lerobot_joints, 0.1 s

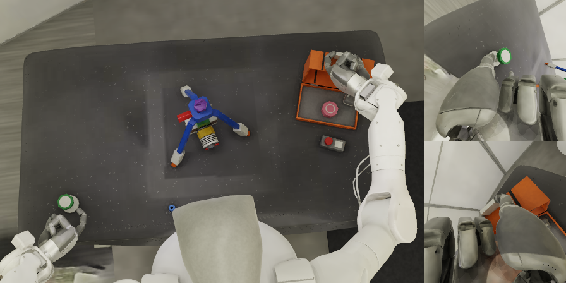R joints 46 -46 63 57 130 -50 12, 643 -423 160, 92 -26 -29, -28 -96 0, 49, tips -52 -69 198, -49 -126 197, -23 -77 97, -4 -81 91, 15 -88 82. L joints 74 -109 -33 105 128 -30 -39, 270 436 76, 89 11 -45, 12 -99 -1, 59, tips -51 64 200, -49 135 199, -21 75 100, -1 76 94, 18 83 84. Camera 75 26 1538, 24 -2 -97, -10 -100 0
{"right_j1.pos": 45.9, "right_j2.pos": -46.0, "right_j3.pos": 63.5, "right_j4.pos": 56.5, "right_j5.pos": 130.2, "right_j6.pos": -49.5, "right_j7.pos": 12.3, "right_grip.pos": 51, "right_thumb_x.pos": -52.0, "right_thumb_y.pos": -68.6, "right_thumb_z.pos": 198.2, "right_index_x.pos": -49.5, "right_index_y.pos": -126.3, "right_index_z.pos": 197.3, "right_middle_x.pos": -23.1, "right_middle_y.pos": -77.5, "right_middle_z.pos": 96.9, "right_ring_x.pos": -3.6, "right_ring_y.pos": -80.6, "right_ring_z.pos": 90.8, "right_little_x.pos": 15.4, "right_little_y.pos": -87.6, "right_little_z.pos": 81.9, "left_j1.pos": 74.2, "left_j2.pos": -108.8, "left_j3.pos": -32.6, "left_j4.pos": 105.0, "left_j5.pos": 127.7, "left_j6.pos": -29.6, "left_j7.pos": -38.7, "left_grip.pos": 60, "left_thumb_x.pos": -51.2, "left_thumb_y.pos": 64.1, "left_thumb_z.pos": 200.0, "left_index_x.pos": -49.3, "left_index_y.pos": 134.6, "left_index_z.pos": 199.5, "left_middle_x.pos": -20.5, "left_middle_y.pos": 75.3, "left_middle_z.pos": 100.5, "left_ring_x.pos": -1.0, "left_ring_y.pos": 76.0, "left_ring_z.pos": 94.4, "left_little_x.pos": 18.2, "left_little_y.pos": 82.8, "left_little_z.pos": 84.4}

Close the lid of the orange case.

{"right_j1.pos": 42.0, "right_j2.pos": -48.2, "right_j3.pos": 64.8, "right_j4.pos": 61.7, "right_j5.pos": 131.4, "right_j6.pos": -47.4, "right_j7.pos": 12.0, "right_grip.pos": 45, "right_thumb_x.pos": -51.9, "right_thumb_y.pos": -68.5, "right_thumb_z.pos": 198.3, "right_index_x.pos": -49.5, "right_index_y.pos": -126.4, "right_index_z.pos": 197.4, "right_middle_x.pos": -23.1, "right_middle_y.pos": -77.5, "right_middle_z.pos": 96.9, "right_ring_x.pos": -3.6, "right_ring_y.pos": -80.6, "right_ring_z.pos": 90.8, "right_little_x.pos": 15.4, "right_little_y.pos": -87.6, "right_little_z.pos": 81.9, "left_j1.pos": 74.8, "left_j2.pos": -106.5, "left_j3.pos": -33.1, "left_j4.pos": 103.2, "left_j5.pos": 129.5, "left_j6.pos": -29.4, "left_j7.pos": -38.5, "left_grip.pos": 63, "left_thumb_x.pos": -51.1, "left_thumb_y.pos": 64.3, "left_thumb_z.pos": 200.0, "left_index_x.pos": -49.1, "left_index_y.pos": 134.0, "left_index_z.pos": 199.5, "left_middle_x.pos": -20.6, "left_middle_y.pos": 75.3, "left_middle_z.pos": 100.4, "left_ring_x.pos": -1.0, "left_ring_y.pos": 76.1, "left_ring_z.pos": 94.3, "left_little_x.pos": 18.2, "left_little_y.pos": 82.8, "left_little_z.pos": 84.4}
